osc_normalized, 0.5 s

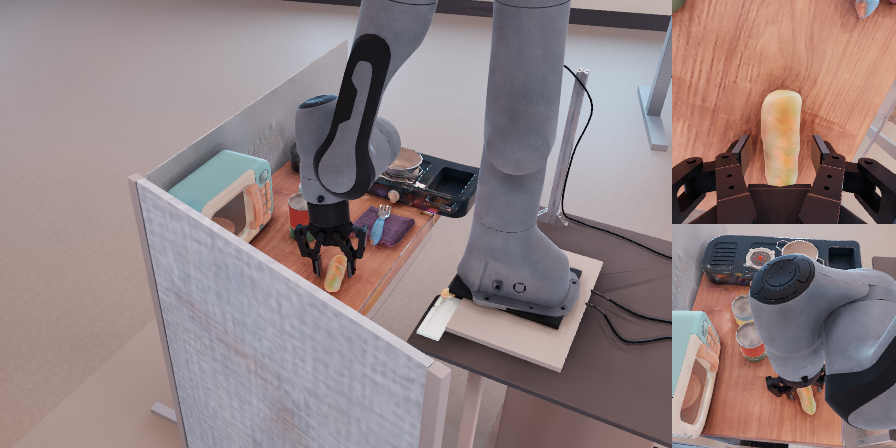R 267 145 24, -14 8 -99, -94 -31 11, 51. Camera -233 1043 864, 39 -71 -58, -88 -48 0

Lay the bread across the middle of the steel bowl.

[-0.003, -0.002, -0.004, 0.004, -0.004, -0.001, 1.00]
